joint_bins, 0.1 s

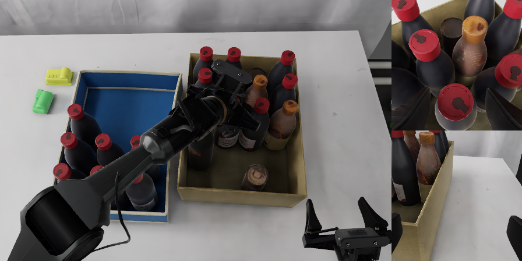R joints 4 2 1 -5 19 4, 180 -294 166, 97 2 -26, 3 -100 2, 100. L joints -45 117 -103 11 38 -18, 407 -97 198, 57 -39 -72, -58 -82 -1, 54. Camera -3 0 865, 46 -2 -89, -2 -100 1

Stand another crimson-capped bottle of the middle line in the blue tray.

128 128 128 128 128 128 255 128 128 128 128 128 128 36
